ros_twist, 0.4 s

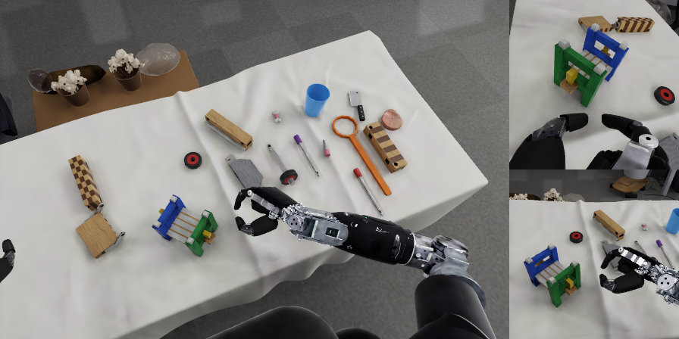R 353 -67 85, 34 72 -60, 94 -24 24, 15, tips 27 24 142, 16 61 140, 2 26 75, -14 30 76, -32 34 79. L 476 379 135, 79 -12 -60, 61 5 79, 33, tips -15 20 141, -5 77 137, 6 33 70, 22 35 69, 39 39 69. Camera 125 -7 764, 41 -18 -89, -39 -92 1

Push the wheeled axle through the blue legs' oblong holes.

right_twist: {linear: {x: 0.048, y: -0.094, z: -0.010}, angular: {x: -0.72, y: -0.35, z: 0.99}}
right_gripper: {position: 0.023}
right_thumb: {thumb_x: 0.000, thumb_y: -0.003, thumb_z: 0.001}
right_index: {index_x: 0.000, index_y: 0.000, index_z: 0.000}
right_middle: {middle_x: 0.000, middle_y: 0.000, middle_z: 0.000}
right_ring: {ring_x: 0.000, ring_y: 0.000, ring_z: 0.000}
right_little: {little_x: 0.000, little_y: 0.000, little_z: 0.000}
left_twist: {linear: {x: 0.000, y: 0.000, z: 0.000}, angular: {x: 0.00, y: 0.00, z: 0.00}}
left_gripper: {position: 0.040}
left_thumb: {thumb_x: 0.000, thumb_y: 0.000, thumb_z: 0.000}
left_index: {index_x: 0.000, index_y: 0.000, index_z: 0.000}
left_middle: {middle_x: 0.000, middle_y: 0.000, middle_z: 0.000}
left_ring: {ring_x: 0.000, ring_y: 0.000, ring_z: 0.000}
left_little: {little_x: 0.000, little_y: 0.000, little_z: 0.000}
